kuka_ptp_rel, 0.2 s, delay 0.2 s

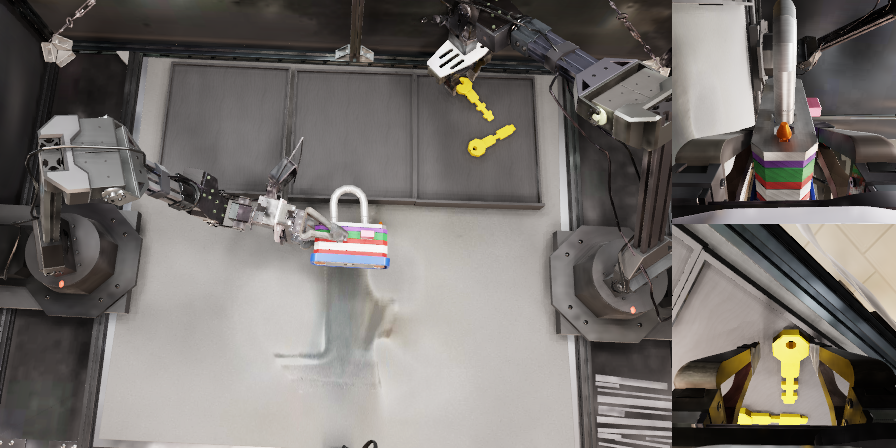R joints -55 33 -8 -2 73 -4, 377 -210 23, -12 -9 -99, 64 -77 0, 41. L joints 18 26 50 30 -76 -97, 40 9 106, -18 -98 -1, 1 -1 100, 38. Camera -164 10 1061, 23 1 -97, 5 -100 0

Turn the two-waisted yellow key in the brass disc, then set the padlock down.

R: PTP_REL {A1 -0.05, A2 -0.12, A3 0.21, A4 -0.01, A5 -0.10, A6 -0.05}
L: GRIP(0.0)
